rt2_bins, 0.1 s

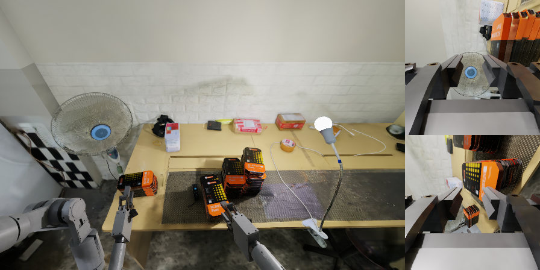R 437 -89 238, 80 30 -52, -51 -12 -85, 33. L 557 347 170, 99 14 2, 3 -4 -100, 33. Base. Camera 103 0 920, 76 0 -65, 0 -100 0

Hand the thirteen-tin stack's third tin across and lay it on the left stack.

0 127 128 124 131 119 127 138 128 126 129 128 128 126 139 128 128 128
